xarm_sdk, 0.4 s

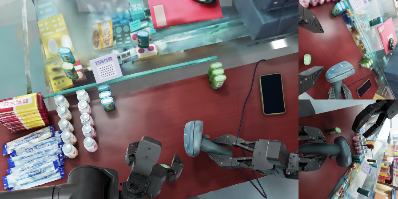R 298 -156 126, 45 71 -54, 85 -52 2, 34. L 325 7 166, 52 -34 -78, -58 -82 -2, 92. Camera 161 73 1014, 35 -9 -93, -24 -97 0
right.set_servo_cartesian([297.6, -155.7, 126.4, 177.8, -57.6, 60.3])
right.set_gripper_position(267)
left.set_servo_cartesian([325.2, 6.6, 166.1, -178.5, -38.4, -36.1])
left.set_gripper_position(724)

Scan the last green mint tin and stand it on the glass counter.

right.set_servo_cartesian([297.6, -155.5, 126.4, 177.8, -57.6, 60.3])
right.set_gripper_position(0)
left.set_servo_cartesian([290.7, 2.7, 133.2, -179.2, -33.6, -37.3])
left.set_gripper_position(728)
